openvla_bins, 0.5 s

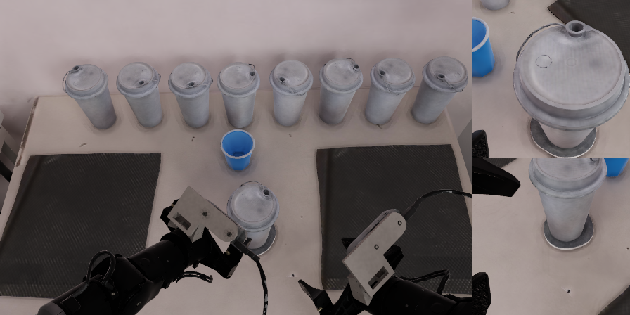R 137 161 652, -50 -15 85, 74 -58 33, 93. L -22 116 733, 55 -17 82, 74 55 -38, 93. Camera 848, -3 -51 -86

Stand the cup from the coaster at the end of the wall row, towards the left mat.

127 127 127 128 128 128 255 128 128 128 128 128 128 254
